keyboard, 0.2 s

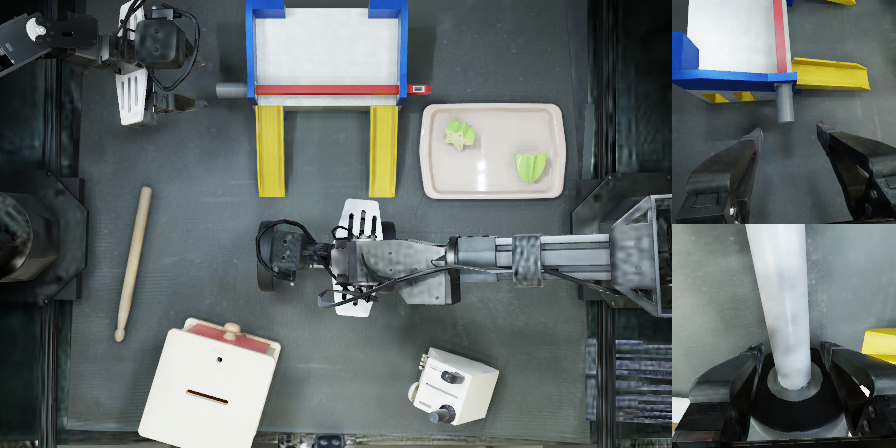R 44 804 -25, 0 100 0, 11 0 99, 49. L -180 750 217, 64 77 0, 1 -1 -100, 51. Camera 854, 1 100 3, 100 -1 0

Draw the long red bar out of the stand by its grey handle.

R> r3
